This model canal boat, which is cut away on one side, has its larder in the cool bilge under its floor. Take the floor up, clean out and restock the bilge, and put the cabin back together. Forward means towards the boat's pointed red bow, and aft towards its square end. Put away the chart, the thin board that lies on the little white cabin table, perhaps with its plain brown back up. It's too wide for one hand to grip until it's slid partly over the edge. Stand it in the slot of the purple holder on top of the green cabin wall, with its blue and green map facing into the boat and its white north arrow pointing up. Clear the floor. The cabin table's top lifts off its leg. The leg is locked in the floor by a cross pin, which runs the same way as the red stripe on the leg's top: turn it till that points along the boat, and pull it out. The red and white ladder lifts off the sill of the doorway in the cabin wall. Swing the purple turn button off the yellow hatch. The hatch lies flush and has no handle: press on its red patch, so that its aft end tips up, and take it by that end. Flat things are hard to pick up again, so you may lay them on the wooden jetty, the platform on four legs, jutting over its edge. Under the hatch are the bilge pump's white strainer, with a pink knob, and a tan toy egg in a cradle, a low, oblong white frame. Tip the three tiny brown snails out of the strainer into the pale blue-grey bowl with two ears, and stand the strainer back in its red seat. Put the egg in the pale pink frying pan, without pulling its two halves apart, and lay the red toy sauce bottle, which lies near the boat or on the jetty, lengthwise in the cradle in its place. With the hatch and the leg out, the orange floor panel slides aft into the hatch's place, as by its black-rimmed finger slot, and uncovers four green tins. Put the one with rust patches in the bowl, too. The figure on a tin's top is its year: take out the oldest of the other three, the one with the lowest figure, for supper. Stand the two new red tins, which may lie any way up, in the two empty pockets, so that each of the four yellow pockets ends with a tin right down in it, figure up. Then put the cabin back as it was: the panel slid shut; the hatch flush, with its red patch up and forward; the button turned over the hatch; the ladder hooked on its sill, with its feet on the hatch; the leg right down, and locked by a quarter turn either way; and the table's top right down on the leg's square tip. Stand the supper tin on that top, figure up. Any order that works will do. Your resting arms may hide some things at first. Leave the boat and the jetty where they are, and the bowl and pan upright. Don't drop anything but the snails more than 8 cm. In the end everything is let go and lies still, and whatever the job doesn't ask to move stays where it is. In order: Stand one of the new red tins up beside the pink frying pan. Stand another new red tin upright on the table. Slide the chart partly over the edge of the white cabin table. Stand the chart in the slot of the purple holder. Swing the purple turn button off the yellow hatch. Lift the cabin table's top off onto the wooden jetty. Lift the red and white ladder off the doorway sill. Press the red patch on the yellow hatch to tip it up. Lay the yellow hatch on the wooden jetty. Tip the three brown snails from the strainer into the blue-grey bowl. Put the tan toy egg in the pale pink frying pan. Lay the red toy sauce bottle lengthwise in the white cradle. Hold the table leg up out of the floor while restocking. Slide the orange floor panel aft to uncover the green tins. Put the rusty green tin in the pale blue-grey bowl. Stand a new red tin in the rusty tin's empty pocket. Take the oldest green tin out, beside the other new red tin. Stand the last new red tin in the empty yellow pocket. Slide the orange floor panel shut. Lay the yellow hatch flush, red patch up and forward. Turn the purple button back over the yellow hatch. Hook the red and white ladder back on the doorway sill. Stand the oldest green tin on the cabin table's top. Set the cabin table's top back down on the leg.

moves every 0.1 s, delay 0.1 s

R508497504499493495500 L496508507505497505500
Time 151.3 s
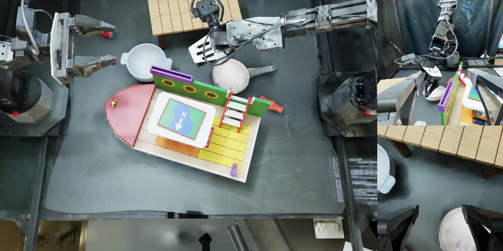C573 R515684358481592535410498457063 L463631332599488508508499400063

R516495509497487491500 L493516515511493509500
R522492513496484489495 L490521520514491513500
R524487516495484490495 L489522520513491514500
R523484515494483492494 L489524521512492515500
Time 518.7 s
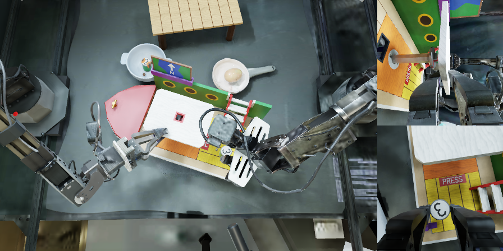C573 R524676285461590519455499411027 L488665295575512566510401506006

L503500500
hold
hold
hold
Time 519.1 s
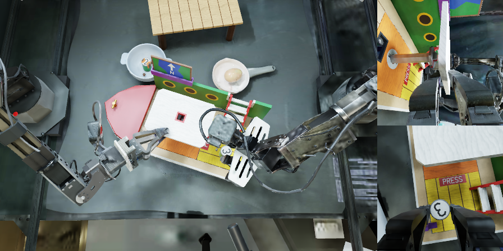C573 R524676285461590519455499411027 L489665295575511565510401506006

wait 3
L499502498499499500494
L498504498498499501494
L498507498
L499507497
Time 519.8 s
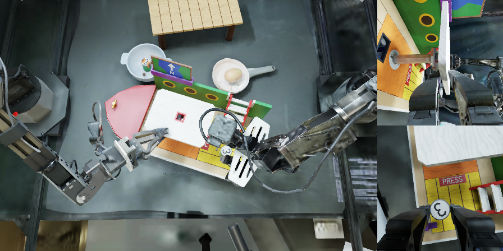C573 R524676285461590519455499411027 L488666295574512566510401507006

L500505497
L500503497
L500501497
L499500497
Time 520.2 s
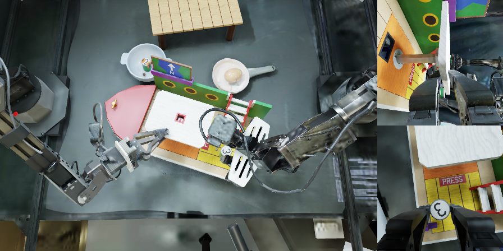C573 R524676285461590519455499411027 L488668295574513566511401507006

L499499497
L499499497
hold
hold
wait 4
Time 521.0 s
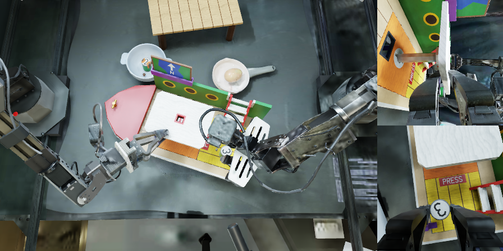C573 R524676285461590519455499411027 L488668295574513566511401508006

hold
L500501500
L500502500
L501504500
L501506499
L500507500
L500507500
L501505500
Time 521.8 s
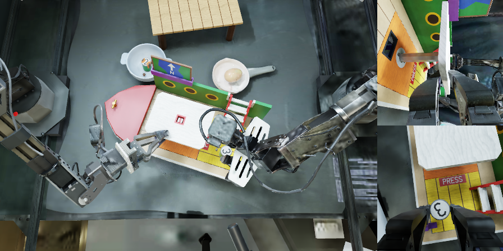C573 R524676285461590519455499411027 L488669295574513566510401508006

L500504500
L500503500
L500502500
L500502500
L500502500
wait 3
L500501500500500500526
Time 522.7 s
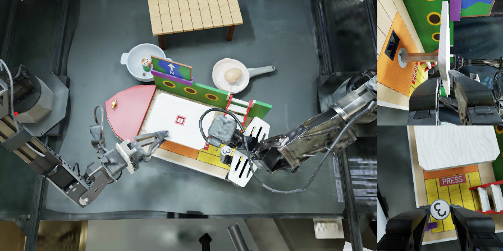C573 R524676285461590519455499411027 L488670295574513566510401508006

L500501500500500500526
L500501500500500500520
hold
hold
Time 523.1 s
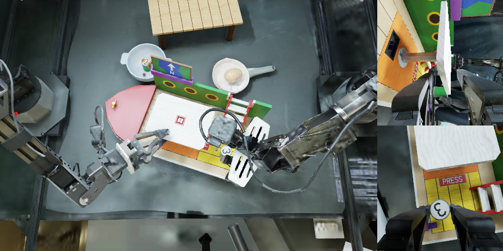C573 R524676285461590519455499411027 L488670295574513566510401508031

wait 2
R500486501 L494499496
R499470500 L489498491
R498464499 L487498489
R495456500498500502490 L484496487
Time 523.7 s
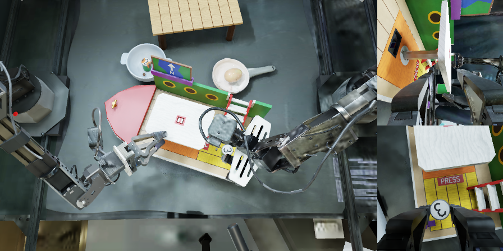C573 R525673285463591520456502410027 L487670292575513565510401508032

R494452501498500503490 L482493486
R493449502498500503490 L481491484
R482458510498501503490 L478487482
R472468518498501502490 L477484480
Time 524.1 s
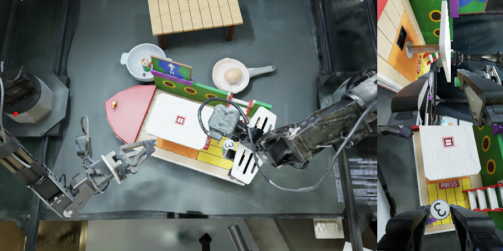C573 R523660285462591519457501410027 L480670287575512565511401507032

R468477522498502502490 L477482480
R466488523 L485487487
R465495523 L493491495
R464498523 L499493501
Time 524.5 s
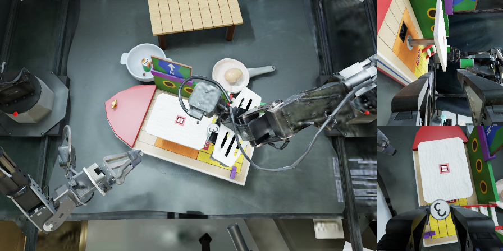C573 R513654293462590519456500410027 L474666281575512565511401506032

R462499524 L500494502
R463499523 L500494502
R467499520 L501496501
R477497513 L501498501
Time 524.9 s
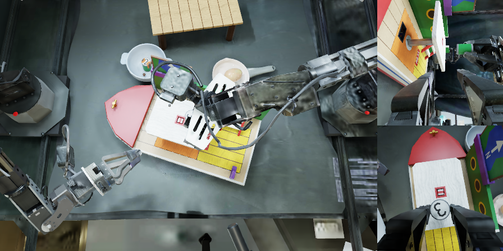C573 R501655301462591519456501410027 L473665281575513565510401507032

R486504506 L501499501
R492509502
R494510501
R497512501
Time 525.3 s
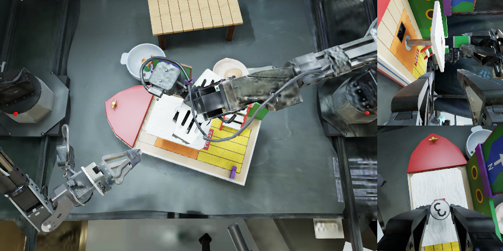C573 R497658303461590519456499410027 L474665281574513566510401508032

R498511502
R499509503
R499508503
R500505502
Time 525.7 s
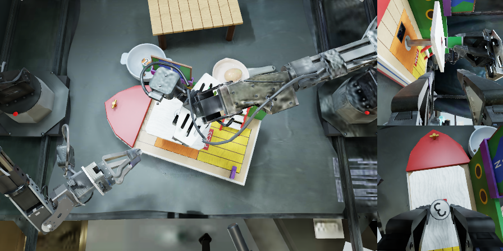C573 R496662303461590518456499410027 L474665281574513566510401508032

R499505502
R499506502
R499506502
R499503502
